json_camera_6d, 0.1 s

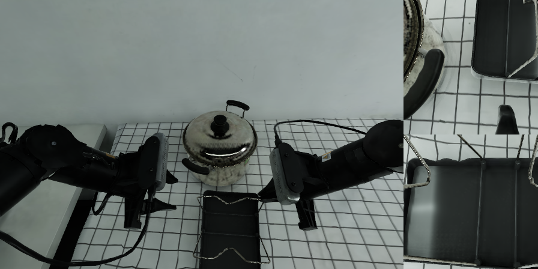R 126 121 415, -56 48 67, 1 -80 59, 3. L -62 114 411, 62 42 66, -1 85 -53, 46. Camera 595, -4 -69 -73
{"right": {"position": [0.126, 0.121, 0.415], "rotation": [-0.826, -0.343, -0.448, 0.012, -0.805, 0.593], "gripper": 0.003}, "left": {"position": [-0.062, 0.114, 0.411], "rotation": [0.782, -0.326, -0.532, -0.009, 0.847, -0.532], "gripper": 0.046}}

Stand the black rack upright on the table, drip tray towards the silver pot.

{"right": {"position": [0.122, 0.118, 0.413], "rotation": [-0.817, -0.353, -0.457, 0.011, -0.801, 0.599], "gripper": 0.000}, "left": {"position": [-0.058, 0.113, 0.410], "rotation": [0.772, -0.337, -0.539, -0.014, 0.839, -0.544], "gripper": 0.045}}
